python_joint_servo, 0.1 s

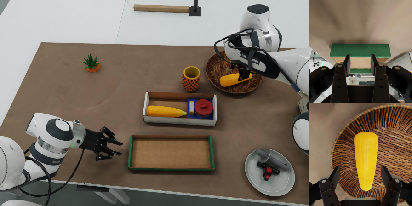R joints 3 35 10 -81 -9 116 -92, 696 -245 90, -3 -4 -100, 94 33 -4, 76. L joints -12 -21 11 -169 -62 130 -45, 309 248 57, 5 -72 -69, 100 7 0, 40. Camera -4 16 949, 52 10 -85, 10 -99 -6
right.servo_j([0.046, 0.609, 0.173, -1.415, -0.165, 2.017, -1.607])
right.gripper.move(0.076)
left.servo_j([-0.205, -0.368, 0.184, -2.944, -1.075, 2.263, -0.790])
left.gripper.move(0.040)

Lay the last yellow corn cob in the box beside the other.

right.servo_j([0.020, 0.632, 0.183, -1.397, -0.144, 2.050, -1.661])
